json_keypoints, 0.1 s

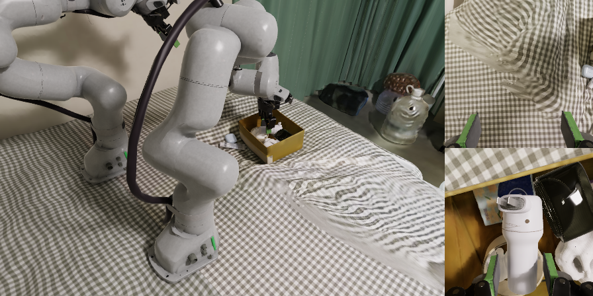R 564 -58 75, 10 -3 -99, -44 -90 -2, 50. L 355 310 414, 51 1 -86, -4 -100 -4, 87. Camera -293 -703 808, 53 58 -63, 74 -68 -1
{"right": {"points": [552.2, -54.2, 194.7, 579.5, -26.1, 75.9, 548.5, -89.4, 74.7]}, "left": {"points": [294.2, 308.2, 517.2, 353.1, 256.4, 411.8, 357.2, 363.5, 416.0]}}

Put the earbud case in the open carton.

{"right": {"points": [547.3, -48.0, 227.1, 575.3, -22.6, 107.8, 541.2, -84.7, 107.6]}}
